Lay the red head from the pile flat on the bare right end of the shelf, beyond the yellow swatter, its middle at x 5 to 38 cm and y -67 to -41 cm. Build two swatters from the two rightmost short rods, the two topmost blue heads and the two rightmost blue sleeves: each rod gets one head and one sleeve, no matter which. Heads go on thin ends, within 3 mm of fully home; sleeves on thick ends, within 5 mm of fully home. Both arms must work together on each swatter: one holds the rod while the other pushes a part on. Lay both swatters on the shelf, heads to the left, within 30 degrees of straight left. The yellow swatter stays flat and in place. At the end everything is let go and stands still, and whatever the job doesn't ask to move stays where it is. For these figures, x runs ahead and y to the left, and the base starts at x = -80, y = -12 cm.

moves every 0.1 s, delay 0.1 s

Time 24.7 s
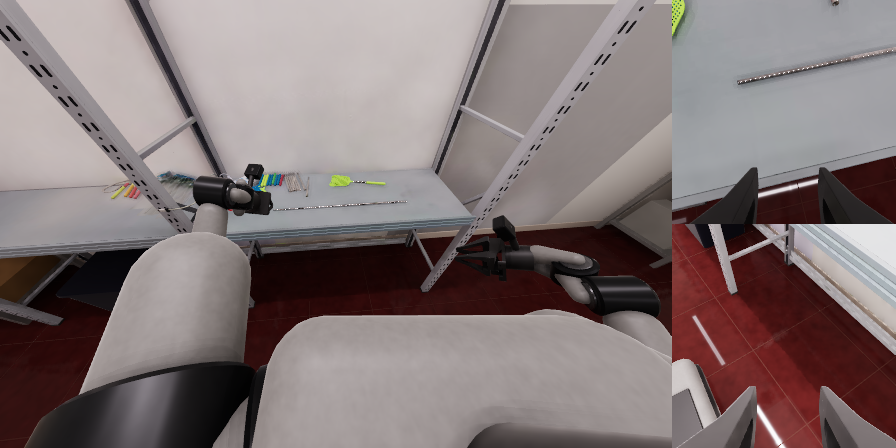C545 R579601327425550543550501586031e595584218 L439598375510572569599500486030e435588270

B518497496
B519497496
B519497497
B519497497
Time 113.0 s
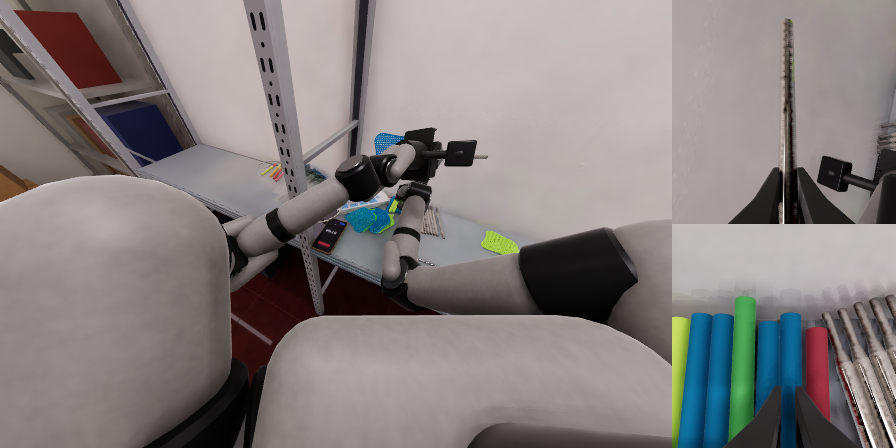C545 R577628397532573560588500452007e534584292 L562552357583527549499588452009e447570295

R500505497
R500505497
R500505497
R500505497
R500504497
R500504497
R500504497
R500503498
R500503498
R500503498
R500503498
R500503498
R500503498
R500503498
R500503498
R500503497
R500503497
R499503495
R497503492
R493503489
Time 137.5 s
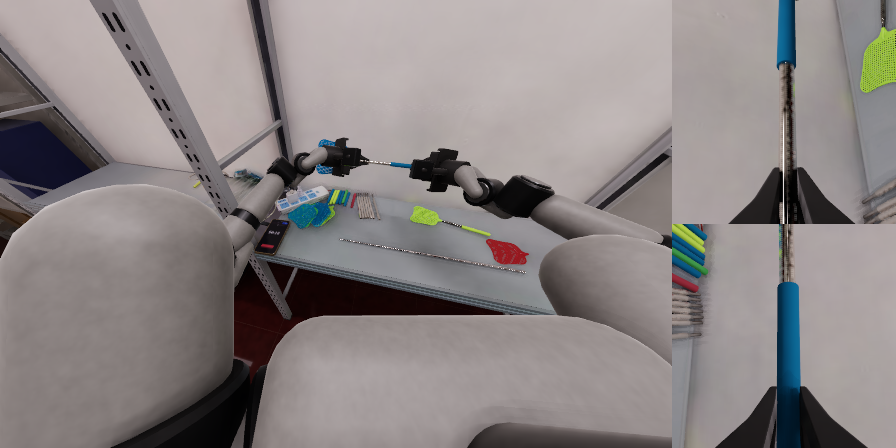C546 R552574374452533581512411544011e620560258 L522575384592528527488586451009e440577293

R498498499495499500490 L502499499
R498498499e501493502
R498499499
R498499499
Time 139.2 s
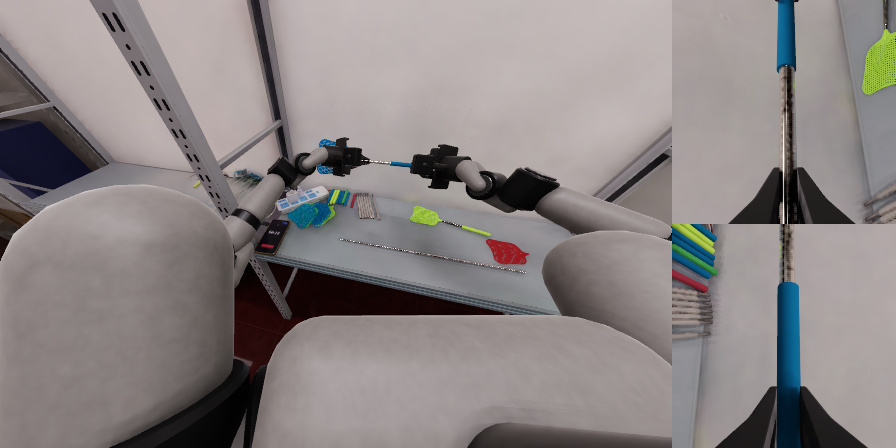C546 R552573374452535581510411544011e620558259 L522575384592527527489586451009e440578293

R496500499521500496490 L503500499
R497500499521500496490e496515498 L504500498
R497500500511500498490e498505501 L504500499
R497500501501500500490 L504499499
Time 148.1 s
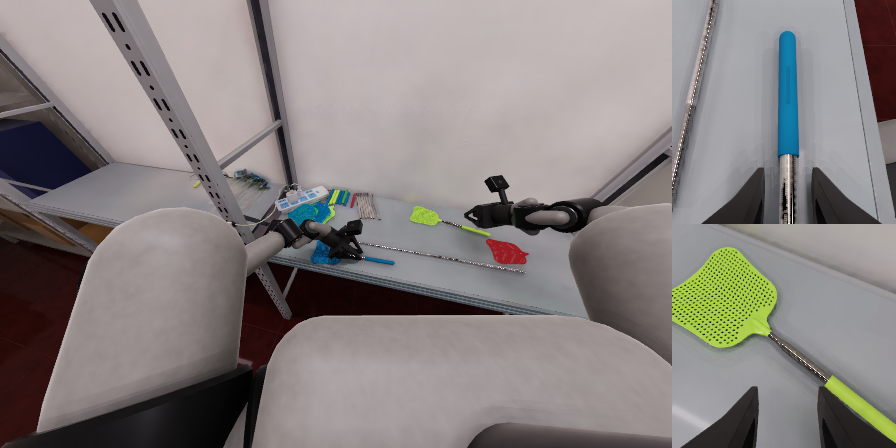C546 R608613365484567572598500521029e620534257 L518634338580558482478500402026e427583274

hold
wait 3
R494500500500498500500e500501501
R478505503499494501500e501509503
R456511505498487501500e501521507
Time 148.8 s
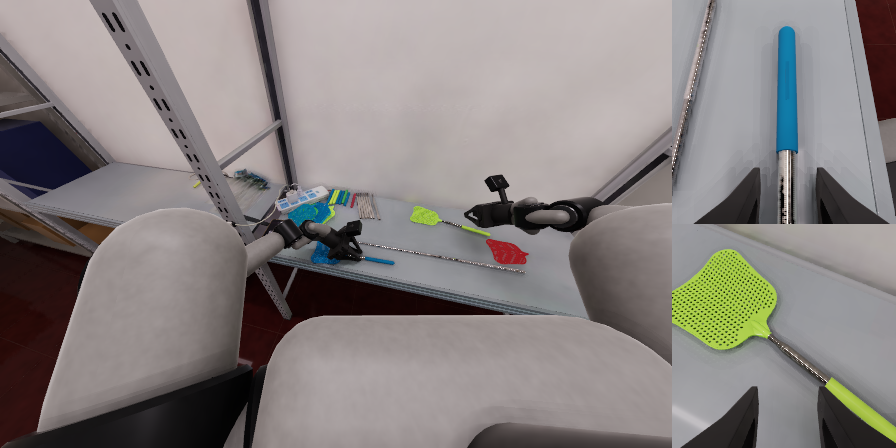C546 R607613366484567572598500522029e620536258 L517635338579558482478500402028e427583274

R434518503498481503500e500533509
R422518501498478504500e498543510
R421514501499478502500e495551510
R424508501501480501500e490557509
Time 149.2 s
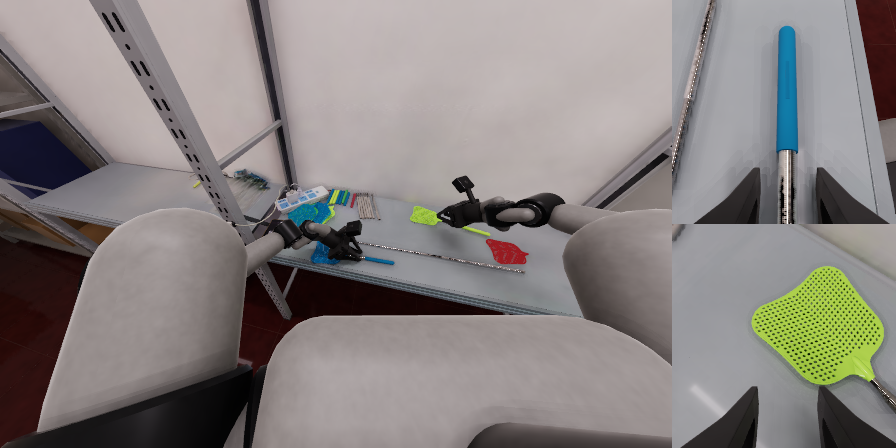C546 R583617369466568565589502545029e619549261 L517635338579558483479500402028e427583274

R432502501503483501500e485561506
R448497503504488500500e479563502
R467493505504495499500e474562499
R485491505504502499500e469560496
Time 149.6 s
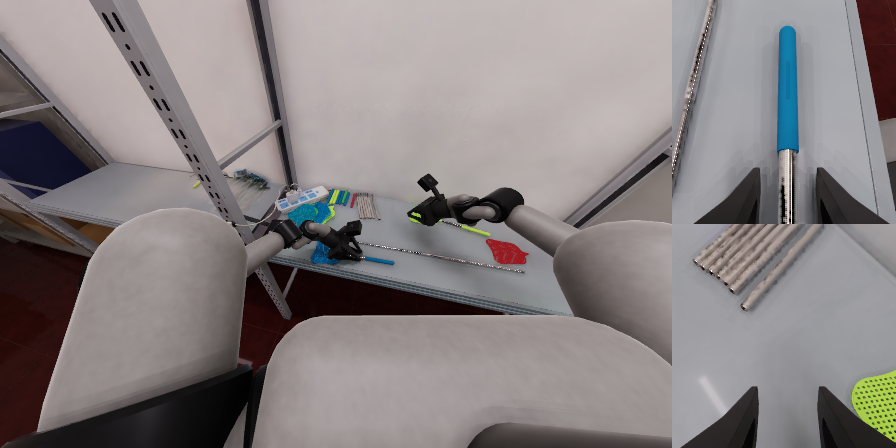C546 R561615371455566560578497562029e613572264 L517635338579558483479500402028e427583274

R502491503503508499500e465556492
R518494499501514501500e462551489
R529498494499518502500e461544488
R536503489497519503500e462537487
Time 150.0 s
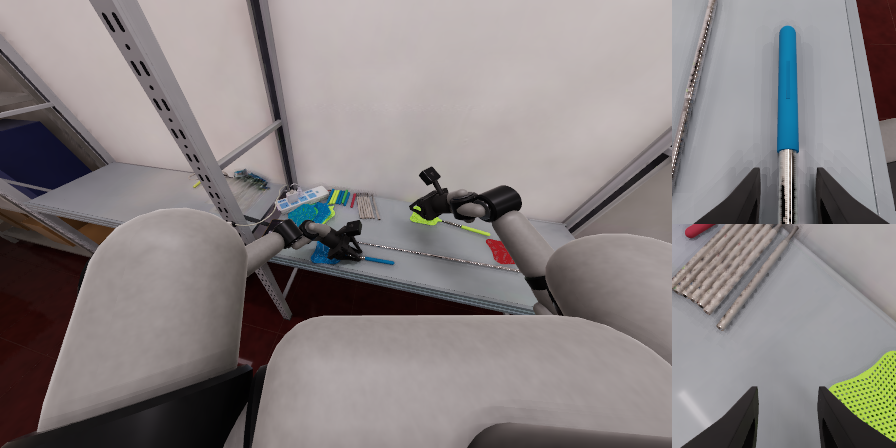C546 R565610373466565568586492550029e600593261 L517635338579558483479500402028e427583274

R535507484496519505500e465530488
R532509482496517505500e471522489
R523509483496513504500e478515491
R513506488498508503500e486509494
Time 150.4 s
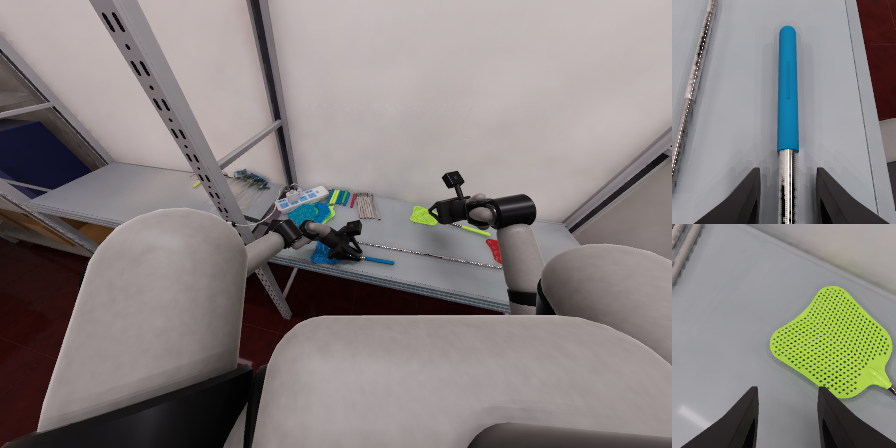C546 R580612368481567572596499526029e588605258 L517635338579558483479500402028e427583274

R504502495499503501500e494503496
R500501497
hold
hold
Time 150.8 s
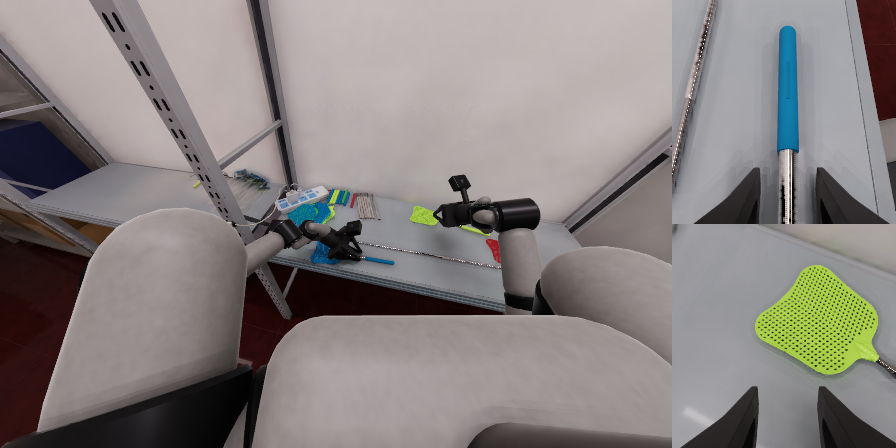C546 R582613366484568572598501521029e585606257 L517635338579558483479500402028e427583274

hold
L500496500
L499493500
L495486503
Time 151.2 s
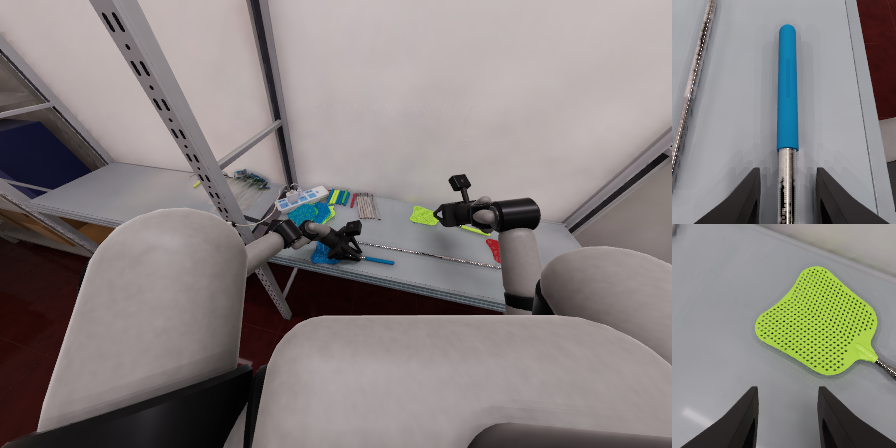C546 R582613366484568572598501521029e585606257 L517635338579558483479500402028e426582274

L492478505
L485470510
R499501500 L479463515
R492502503501500500500 L472464522501498502500
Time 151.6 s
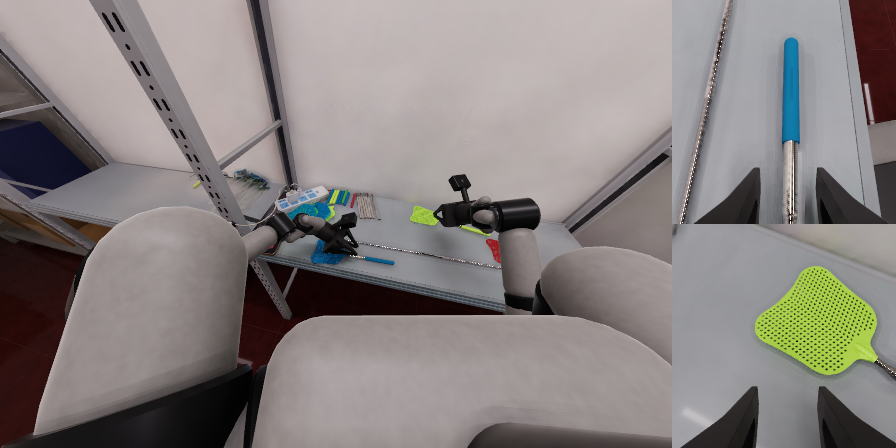C546 R582613366484568572598500521029e584607257 L512627340580557483480499402028e423579274

R485502506 L469468525500496503500
R474504511502502500500e489502508 L467478530499490505500
R469503517503504500500e483503511 L467485535499484506500
R458502521504503501500 L465495539498479508500
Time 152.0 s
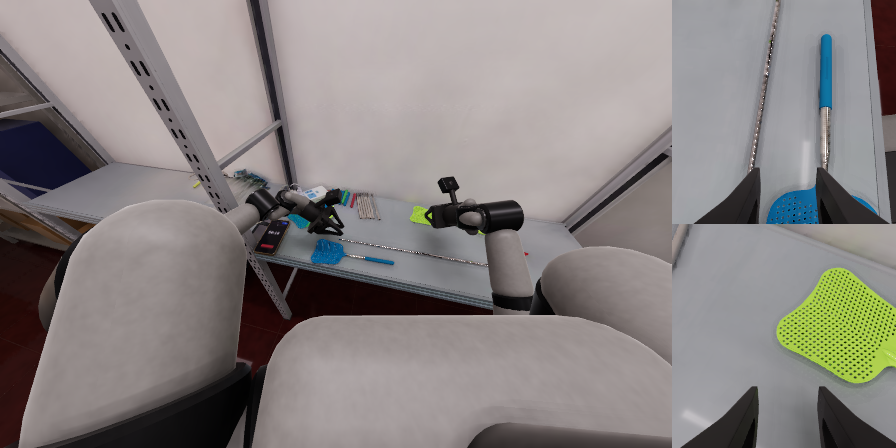C546 R574616368485567572598500520029e580608258 L501616351579561491490498401028e420571276

R457501523505503500500 L465498542498476509500
R456501524505504500500 L466498544498476508496
R458502524505505500500 L467497544498476508500
R462500522504504501500 L470497544498476508500
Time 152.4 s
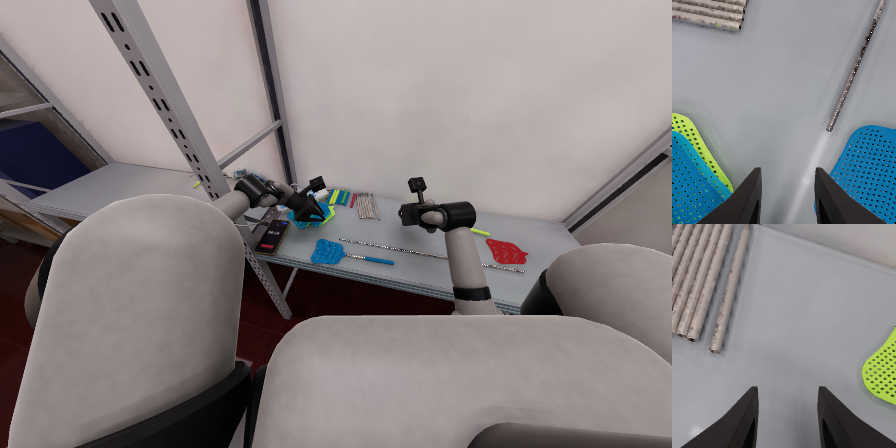C546 R554620375486564575598501517029e569611263 L484618368569571515526495403026e420568278

R467499519504503501500 L471495544499476508500
R479497515504503499500 L474494541500478507500
R486497510502502499500 L478495536500481506500
R497496507 L487495525500488504500
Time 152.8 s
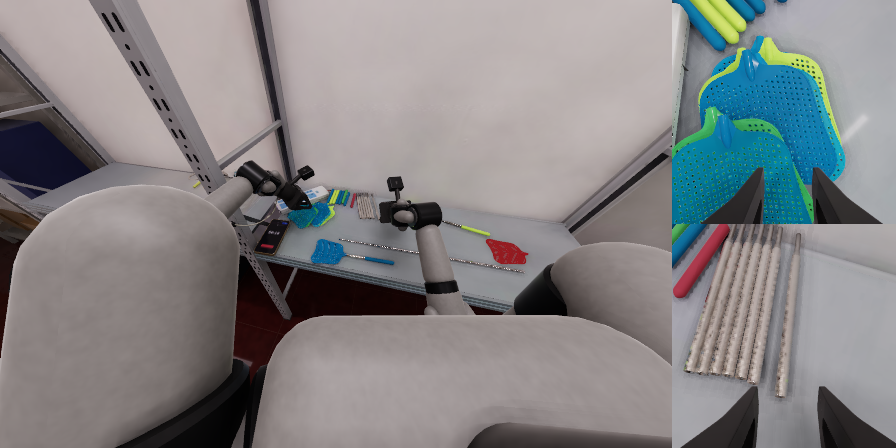C546 R541622381487562578599502515029e559611267 L471619385552579533557497418024e424568284

R501494505 L494495517500492502500
R502495504e494500500 L499494510500496501500
R503495504e494500500 L501495505
R498496502 L503495502
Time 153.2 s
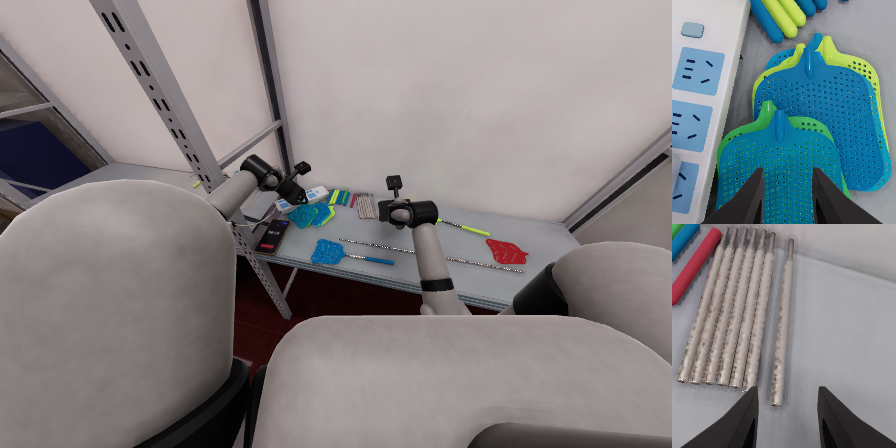C546 R542621382490561578599500513029e557611268 L467618390545581538565499424024e428568288

L503497501
L503497501
L503497501
L501497501
L501498500
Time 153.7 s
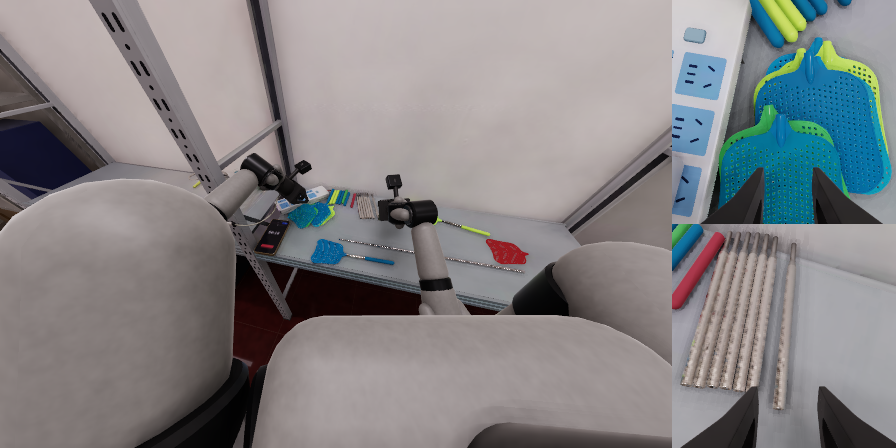C546 R541621382490561578599500513029e556611268 L468618391545581538565499424024e428568288

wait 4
R500501504 L501500501499500502500
R500504508501501500500 L502501502498500503500
R499509516500503500493 L507503505496500506500
R499511523500505500493 L509506507495499509500
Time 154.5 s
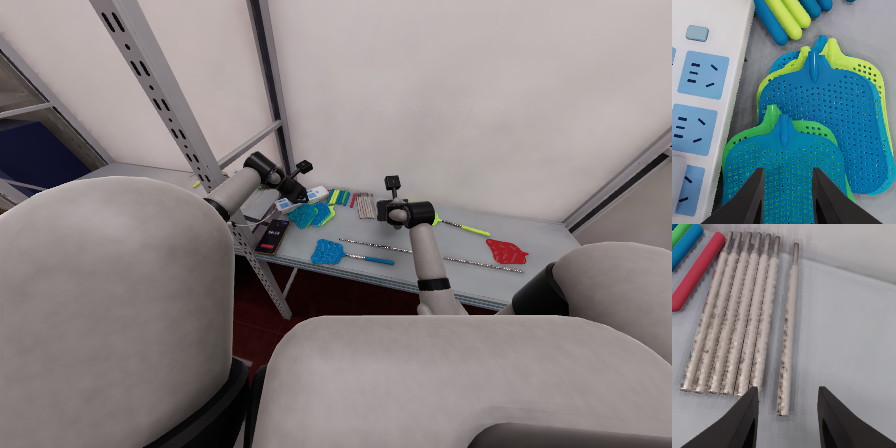C546 R540623384489561579599501513028e555610269 L468619391541583537566500425024e430566291

R498511528501506500490e478491518 L514505510494499511495
R501510530501506499495e477489519 L515505512493499512495
R498511524500504500495 L514506512494499510500
R497508520 L515507511495499508500
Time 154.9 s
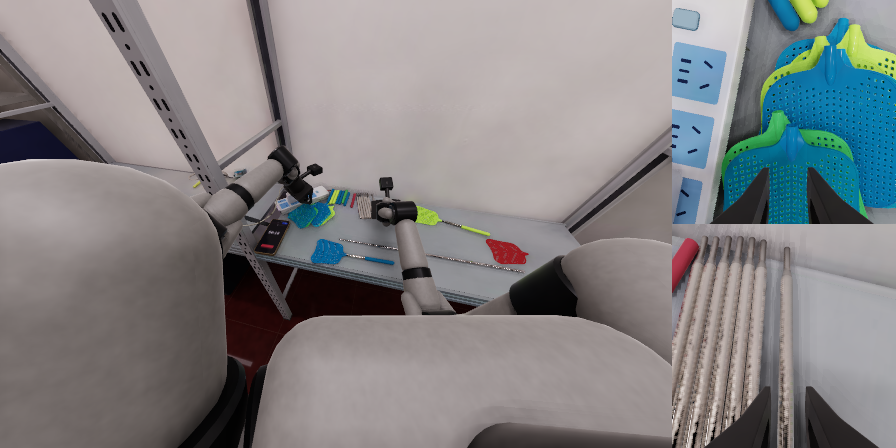C546 R539630394496561579600500505016e548608274 L471623395526592529568504426019e440562299

R501504513 L511510506496500505500
R504501508 L510510504
R503499505 L505507503
R502497503e492498501 L501506501
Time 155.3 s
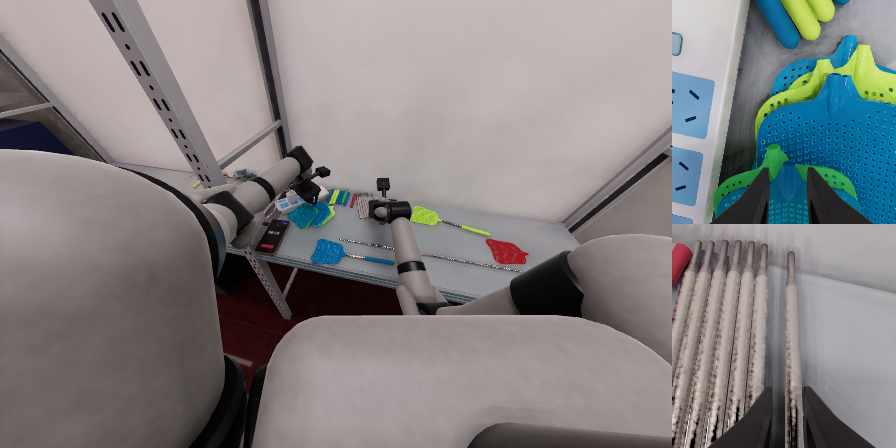C546 R538633398496561579600500505015e546606278 L474627397519595525568505427019e450560304

R503496502e492498500 L501502501
hold
R502501499
R503500500
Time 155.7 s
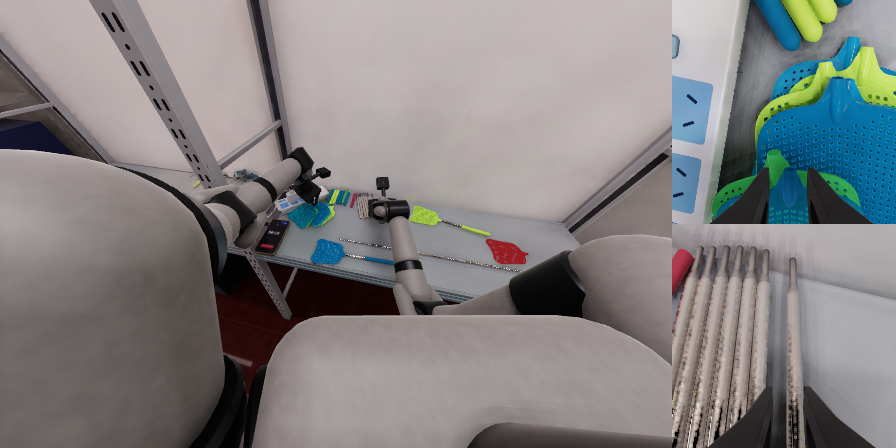C546 R538633399496561579600500505015e544605278 L474628398519595525568505427019e451560305

R502500500
hold
hold
hold
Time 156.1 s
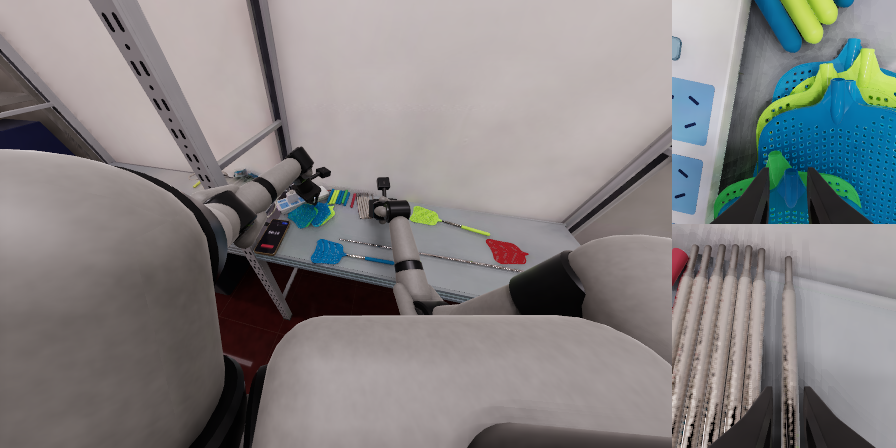C546 R539633399496561579600500505015e544605278 L474628398520595525568506426019e451560305

R501500500 L500500499
R501501499 L500501499
R502505499 L500502499499500499500
R502507499 L499504499498500498500
R502507500 L500505499
R500508499 L501505500
R500507499 L503503501
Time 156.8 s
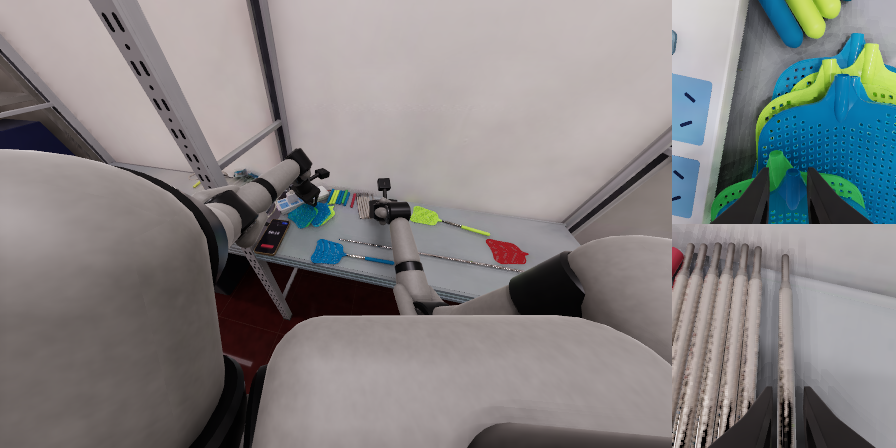C546 R539634399496560580600500504015e544606278 L474629398521595524568503426019e451560305

R501505500 L502503500
R501502500 L500502499
L500502499
hold
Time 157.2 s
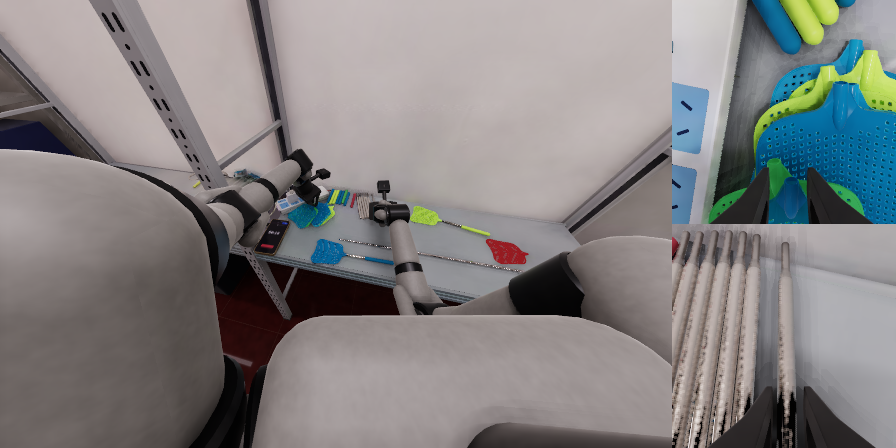C546 R539636399496561579600500504015e544606277 L475630398521595524567503426019e452560305

hold
hold
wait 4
L500500499
hold
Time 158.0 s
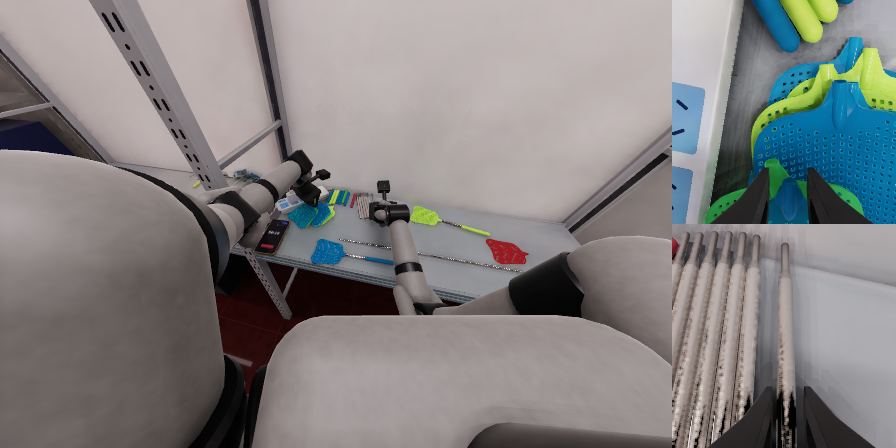C546 R539636399496560580600500504015e544606277 L475631398521595523567503426019e452560305

L499502498
L499501499
hold
hold
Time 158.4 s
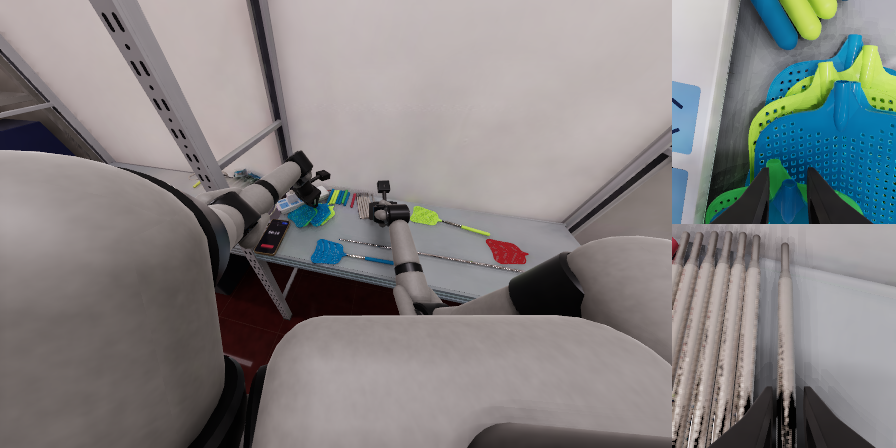C546 R539636399496560580600500504015e544606277 L475631398522595523568503426019e452561305

hold
L500499499500500500495
L499499499500500500495
L498500500
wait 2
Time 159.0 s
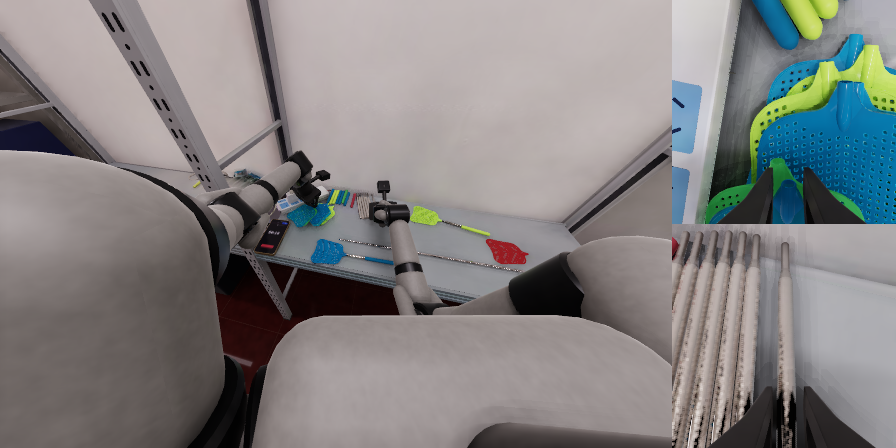C546 R539636399496560580600500504015e544606277 L474631398521595523567503426015e452561305

L501498500
R500499500500500500492 L501499500500500500493
R500499500500500500492 L500499500500500500493
L500499500500500500494
L500499500500500500494
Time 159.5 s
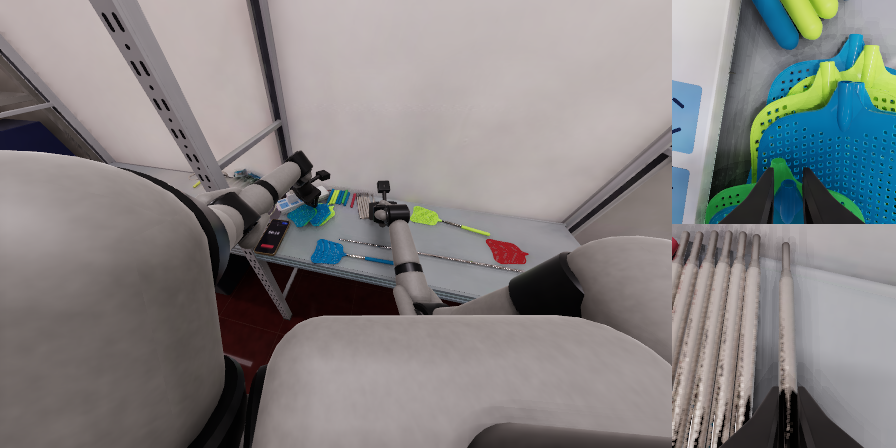C546 R539636399496560580600500504009e544606277 L474631398521595523567503426014e452561305

L500499500500500500494
R500499500500500500492 L500499500500500500487
R500499500500500500492
R500499500500500500492
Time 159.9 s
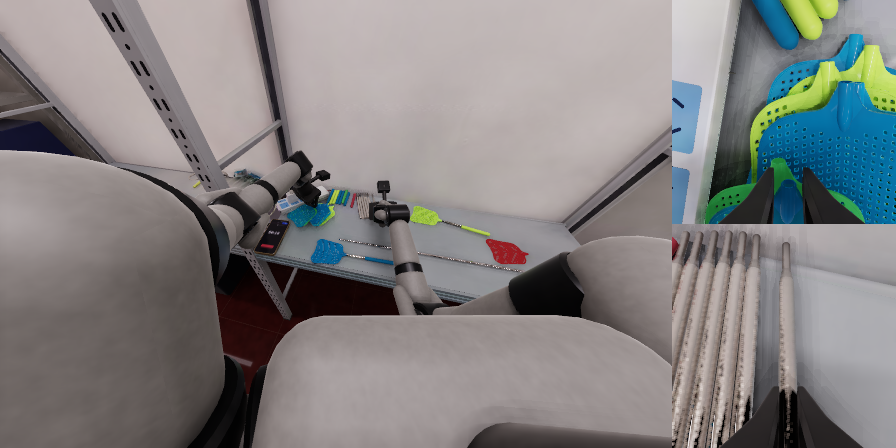C546 R539636399496560580600500504008e544606277 L474631398521595523567503426014e452561305

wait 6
R500498500 L500498499
R501496500500499500492 L500496499
R502493500500498500492 L498494499
R502492500500497500492 L498492499
R502492499 L498492499
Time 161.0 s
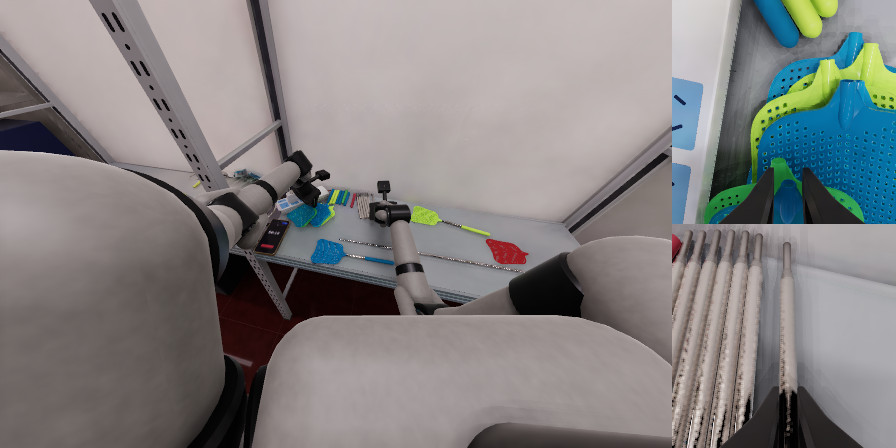C546 R539636398495560579600501506008e545606277 L474631398521595523567503426014e451561305

R502492500 L498492500
R500492501 L499493500
R499494501 L499495500
R499494502 L500496501
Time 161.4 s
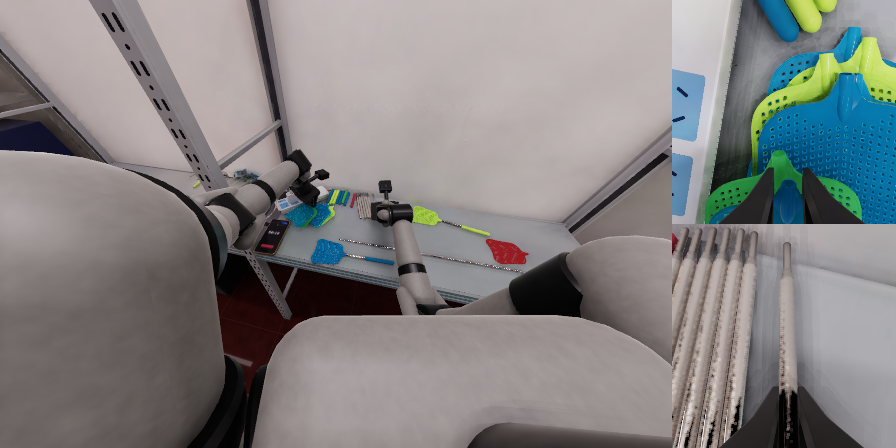C546 R541636398495561579600500507009e546606277 L474630397521595523568503426014e450561304

R499494502 L499496501
R499494502 L500495501
R499495501 L500497500
R499497500 L499498500
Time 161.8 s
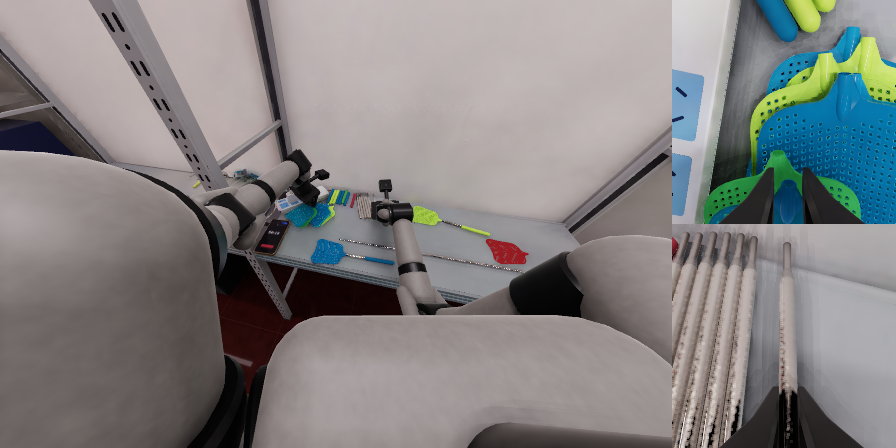C546 R541635398495561579600500507009e546606277 L474630397521595523568503426014e450561304

R499498500 L500498501
L500498500
L501497501
hold
L500498501
L501498500
hold
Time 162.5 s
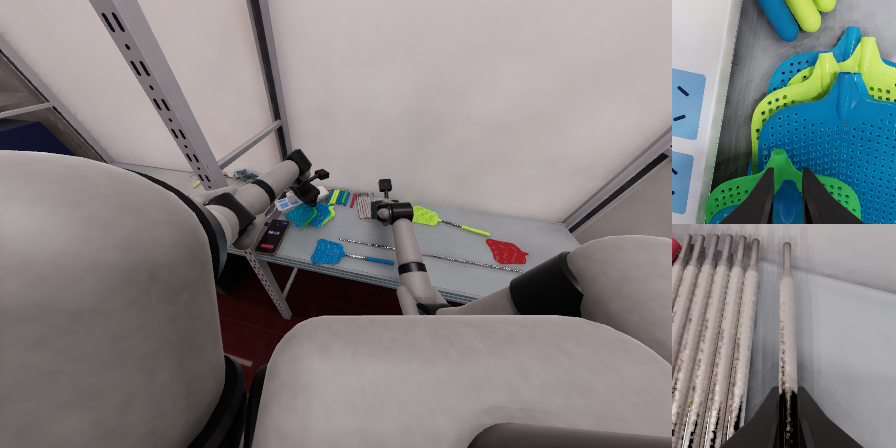C546 R540634398495561579600500507009e546606277 L474630397521595523568503426014e450560304

hold
R502497499500498500492 L500496499
R504494499500496500492 L500493498
R510488498500493500492 L502482496
R514483496500490500492 L503474494
R519475494501487499492 L507465493505503501490
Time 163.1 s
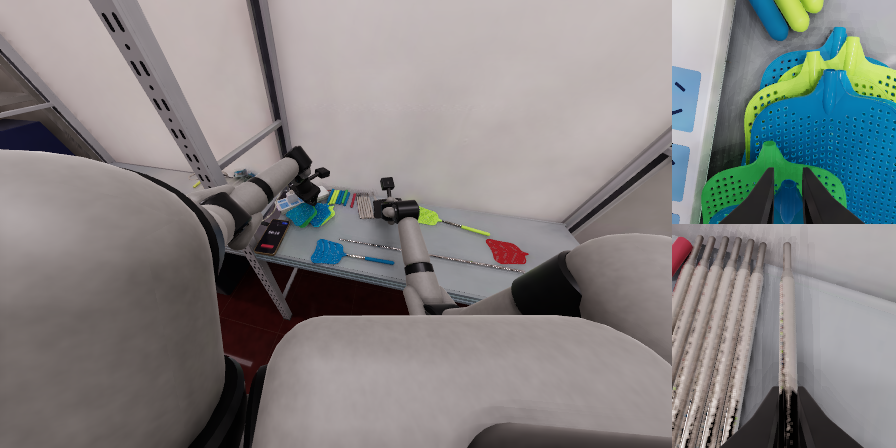C546 R542631397488561578599500516009e552606277 L475626395521595523568502426014e448560303

R523472492501485499492 L510463491508505502490
R524470490505484495492 L515466490514510504490
R520470489508484491492 L518469489518513506490
R512472486513485487492 L524473488520516506490
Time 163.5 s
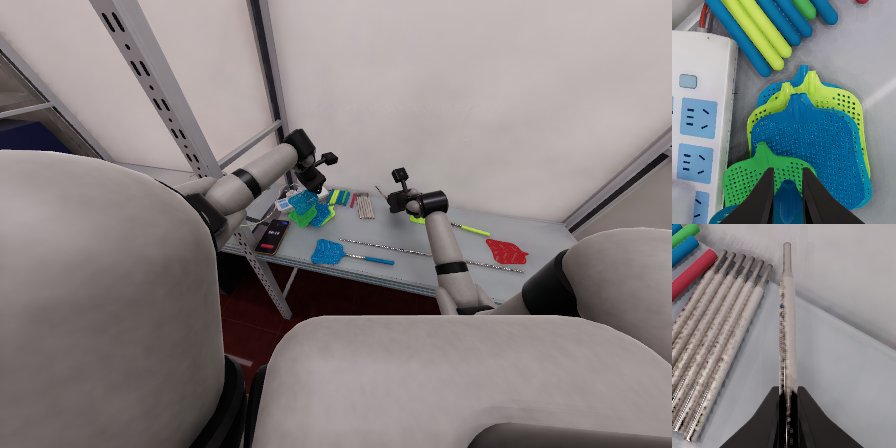C546 R549620394473559576593495537009e568605274 L482608393521591536558517421014e439557299

R508473485517487484492 L526476488521517506490
R505477482518487483492 L526473490523518506490
R504482481517487482492 L526471491524518506490
R505480482519487482492 L526471490524517505490
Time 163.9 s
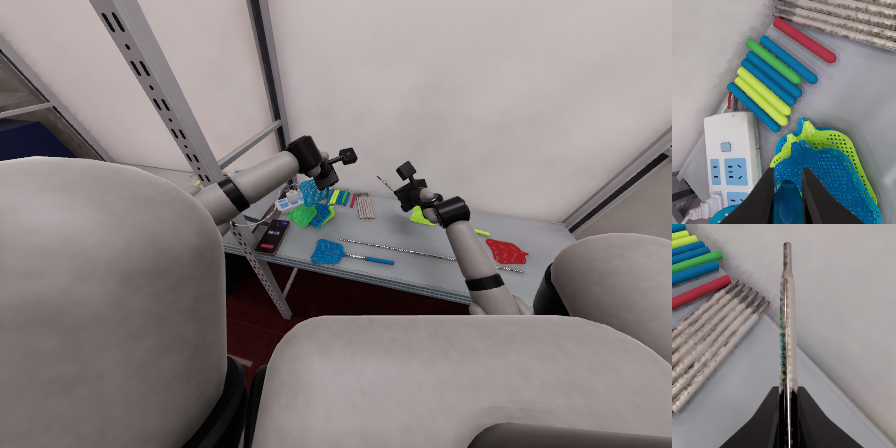C546 R551606388467545583580466550009e582604265 L494596389527578557534547419014e431558293

R505477483519488482492 L527471490524517505490
R507478483519488482492 L528470490523518506490
R504476483519487482492 L528470490523518506490
R506477483519488482492 L526472491520514506490
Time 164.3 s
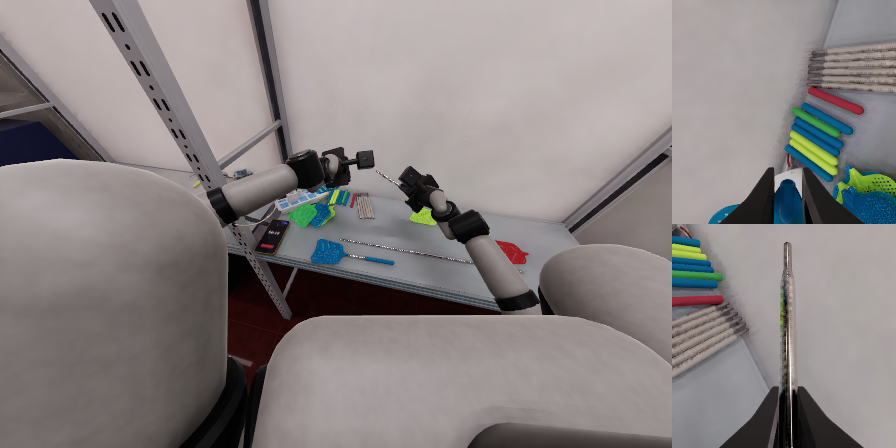C546 R552596382460529587558434549009e593601256 L507585384539559571510574433014e427556289

R504476482520488482492 L525473492518510506490
R504476483520488482492e523481487 L523479492512506505490
R503475483520488483492e522480490 L521485492506502504490
R504474484520488483492 L517489493503499503490
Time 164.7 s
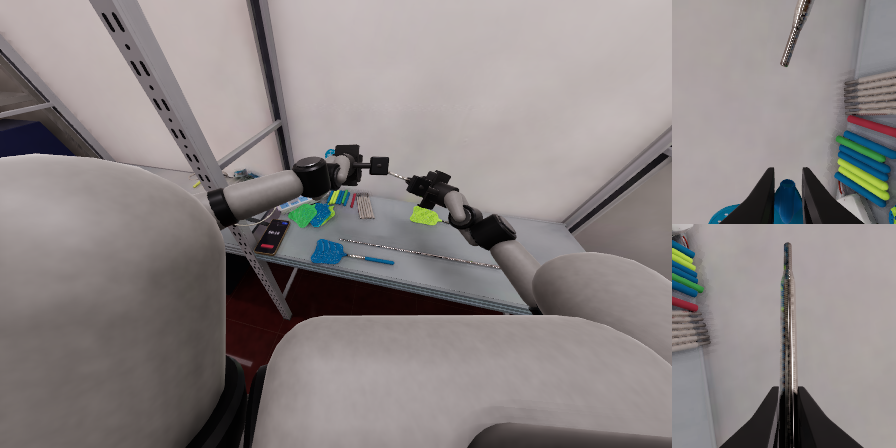C546 R552585375449516585530411535009e602595250 L515578381543548576495586449014e427554289

R504476484519488483492 L514491495502498503490
R501483488515491487492 L508495497
R497487492512494490492 L506495498
R493492497507496495492 L502497499
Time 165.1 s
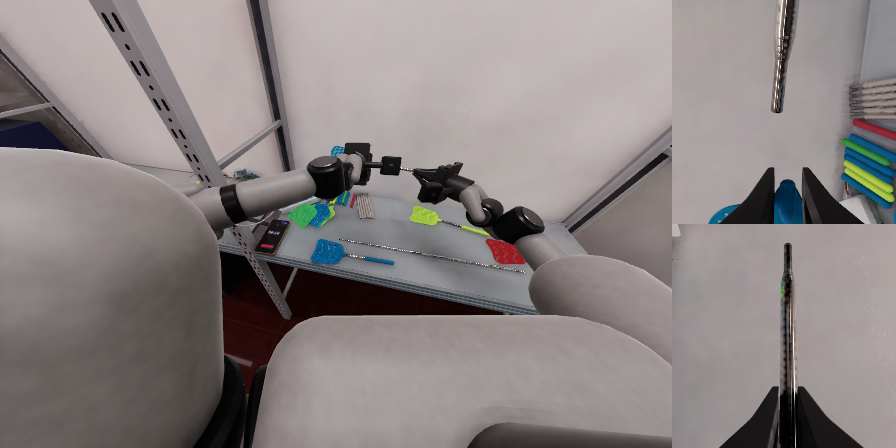C546 R552575369439508579506401514009e608589249 L519576379540548578493587450014e430553292

R492494500504498498492 L502498499
R493495501 L502497499
R496497501 L502497500
R499497502 L502497500
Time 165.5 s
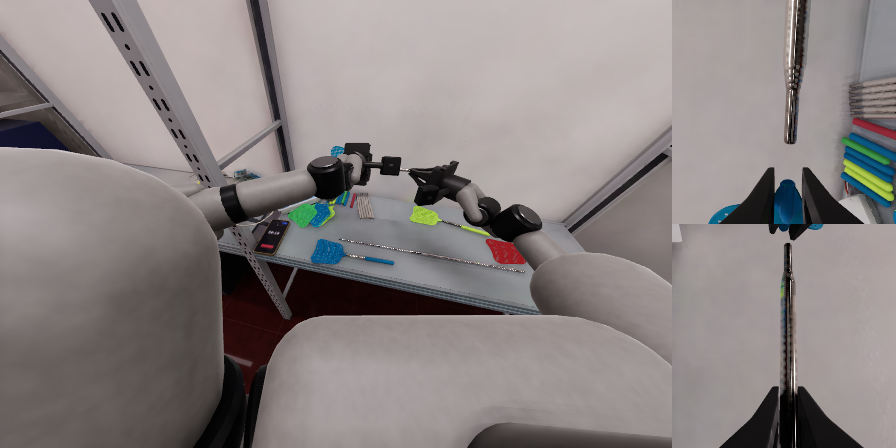C546 R549575369437508577501401511009e608588251 L519576379540548578493587450014e430553292

R501496502 L502497500
R502495501 L501498500
R502496501
R503497501
R503497501
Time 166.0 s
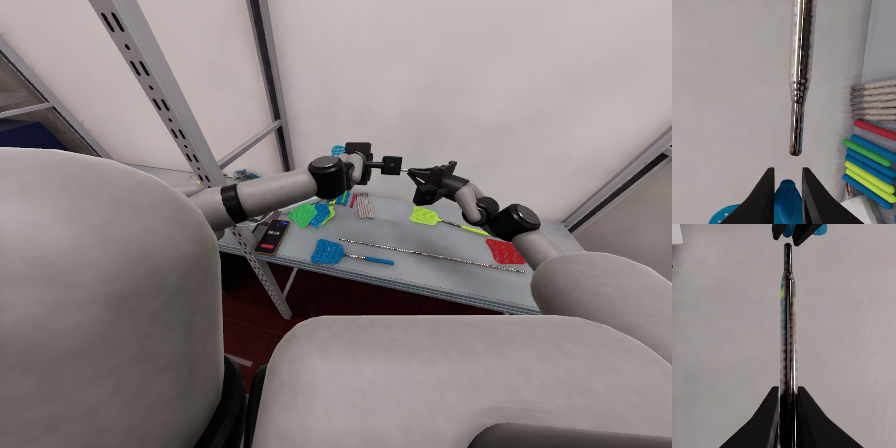C546 R549575369437507577501401511009e608588251 L520576379540548578493587451014e430553292

R501498501
R501499500
R501498500
hold
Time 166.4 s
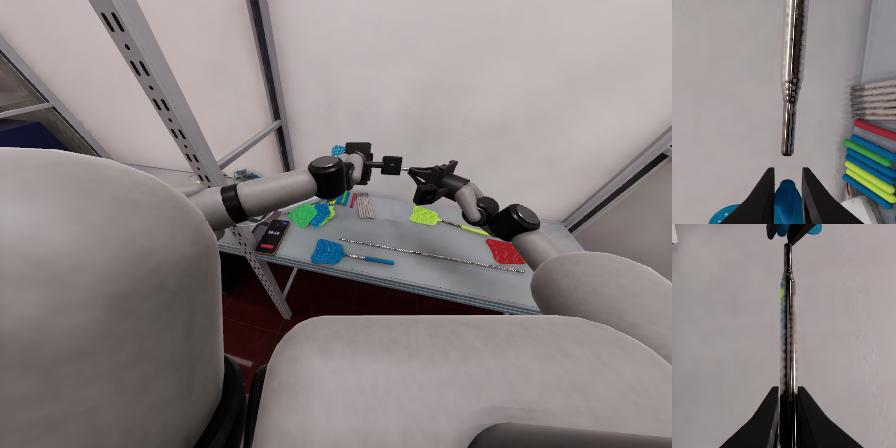C546 R549574369437506577502400510009e608588251 L520576379540548578493587451014e430553292

hold
L501498499500499501490
L502498499
L505497497500499502490
L505497496
L505497497
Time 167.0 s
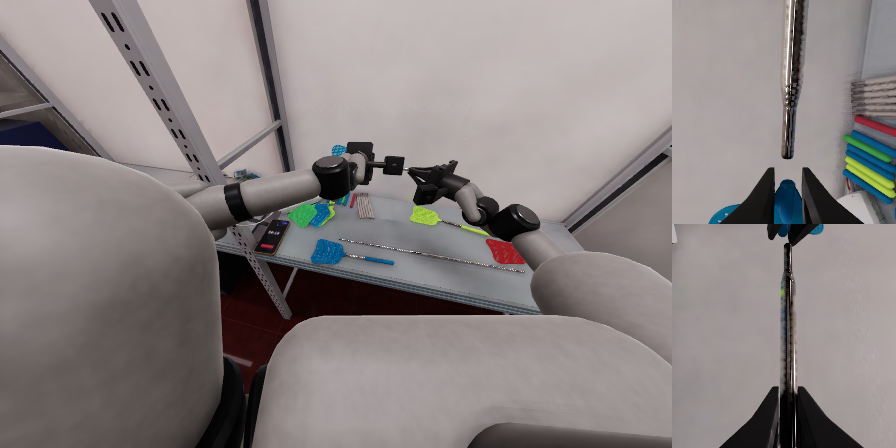C546 R549574369437506577502400510009e608588251 L521575379537548579493587451014e431552293

L504497498500499501490
L503499498499498502490
L504499498
L502497499
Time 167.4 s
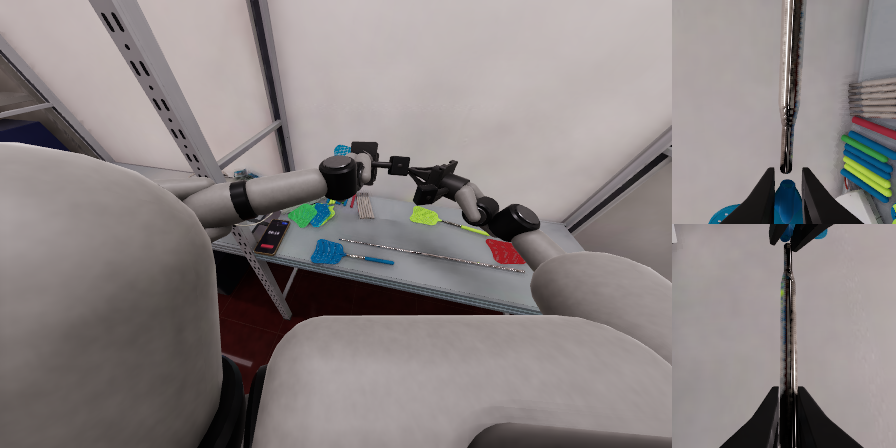C546 R549574369437506577502400510009e608588251 L523575377536549579492586450014e433551295

hold
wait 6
L500500501
L501500501500499501490
hold
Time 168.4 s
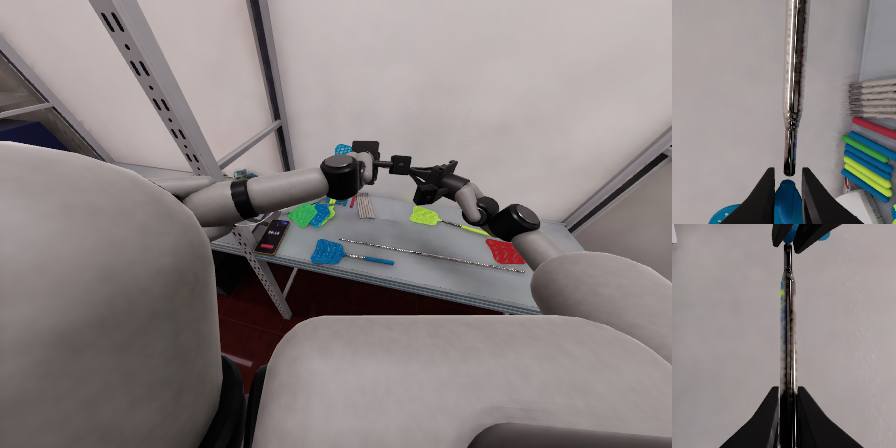C546 R549574369437506577502400510009e608588251 L523574377535549579492586450014e433551295

L502498500
L500499501
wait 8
L501499499500500501490
hold
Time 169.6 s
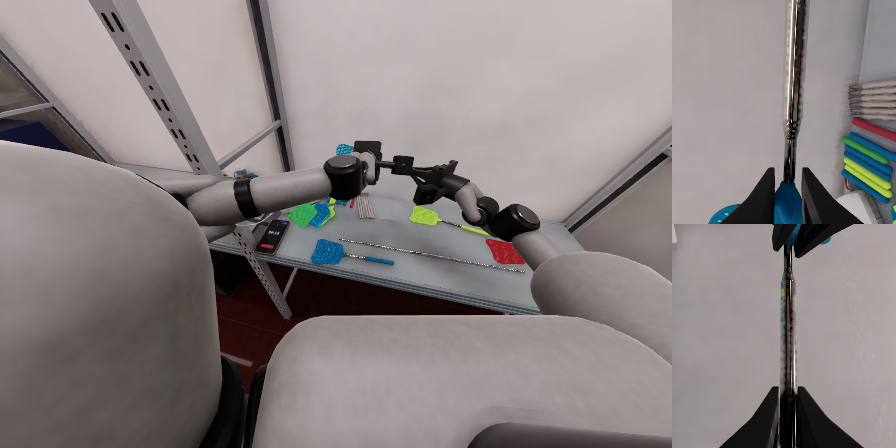C546 R549574369437506577502400510009e608588251 L524574377535549580491586450014e434551296

L502499499
hold
hold
L501499500
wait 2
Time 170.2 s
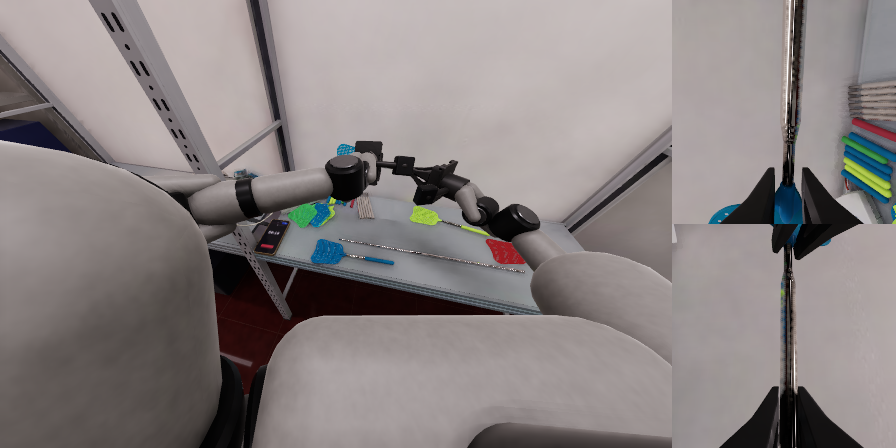C546 R549574369437506577502400510009e608588251 L524574377535550580491586450014e435550296

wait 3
L501499499
L502499499
L504499499
L505499499
L504499499
